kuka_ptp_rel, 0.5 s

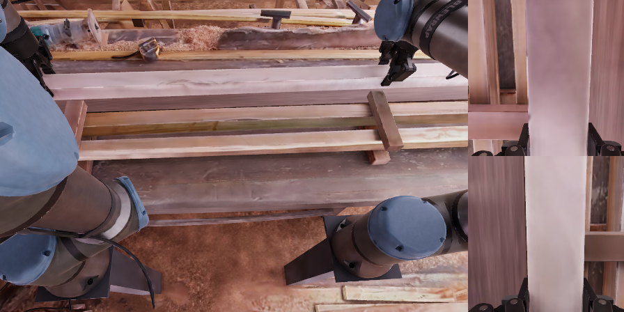R joints -84 -80 -121 -69 91 95, 402 -442 186, -1 -1 -100, -100 0 1, 47. L joints -62 -79 -121 -72 89 -62, 399 412 187, 0 0 -100, 100 1 0, 51. Camera -111 0 757, 45 -5 -89, -6 -100 3

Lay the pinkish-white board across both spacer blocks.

R: PTP_REL {A1 -0.81, A2 3.18, A3 -3.51, A4 0.30, A5 0.01, A6 -0.81}
R: GRIP(7.4)
L: PTP_REL {A1 0.85, A2 3.80, A3 -3.69, A4 -0.14, A5 0.03, A6 0.85}
L: GRIP(11.3)
